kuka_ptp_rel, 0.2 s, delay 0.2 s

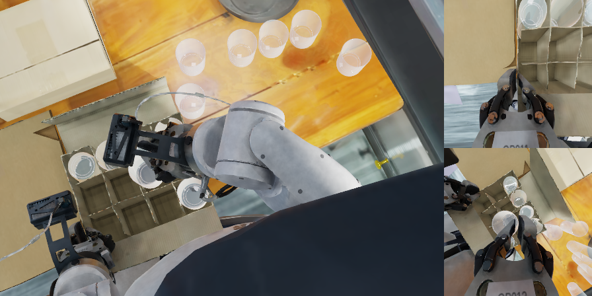R joints -84 -85 42 -100 -75 -23 68, 281 152 162, 14 62 -77, 96 -26 -4, 4. L joints 146 -95 -87 -118 87 11 -32, 171 271 72, 51 15 -85, 28 -96 0, 2. Camera 114 49 1115, 17 -1 -98, -8 -100 0

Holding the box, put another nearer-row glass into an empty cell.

R: PTP_REL {A1 -0.16, A2 0.82, A3 -0.06, A4 0.83, A5 -0.68, A6 -0.38, A7 -2.49}
R: GRIP(0.0)
L: GRIP(0.0)
